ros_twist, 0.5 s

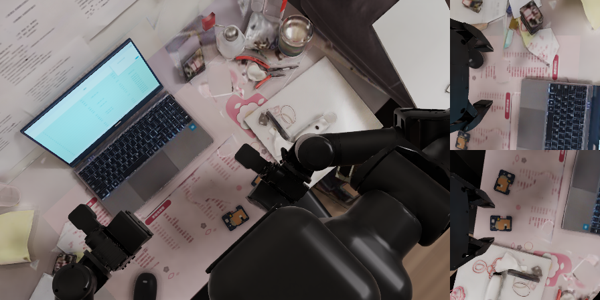R 155 -164 54, 8 1 -100, 14 -99 0, 68. L 305 216 70, 2 0 -100, 3 -100 0, 105. Camera 164 0 1205, 13 -12 -98, -70 -72 0

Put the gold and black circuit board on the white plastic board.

right_twist: {linear: {x: 0.001, y: 0.000, z: 0.000}, angular: {x: 0.00, y: 0.00, z: 0.00}}
right_gripper: {position: 0.068}
left_twist: {linear: {x: -0.017, y: 0.072, z: 0.029}, angular: {x: 0.00, y: 0.00, z: 0.00}}
left_gripper: {position: 0.104}
